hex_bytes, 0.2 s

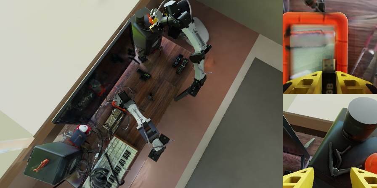R 78 880 665, -73 62 27, 32 -3 95, 41. L -153 1216 180, -37 91 17, 44 1 90, 14. Camera 1251, 0 98 20, 100 0 0

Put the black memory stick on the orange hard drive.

8008008008008008008E57ED7FC8087F87FA804FFF
